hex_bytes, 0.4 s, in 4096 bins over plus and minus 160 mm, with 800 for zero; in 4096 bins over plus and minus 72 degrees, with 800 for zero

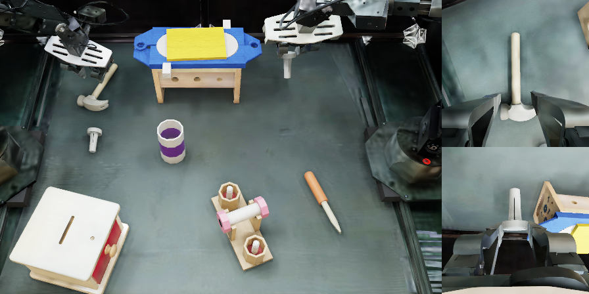R 157 653 676, -12 91 39, -99 -6 -16, 29. L -300 788 722, 8 96 25, 95 1 -32, 39. Camera 857, 2 84 55, 100 -2 0

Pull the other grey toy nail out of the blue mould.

96478797581592F83DB8B8008008008008008005D1
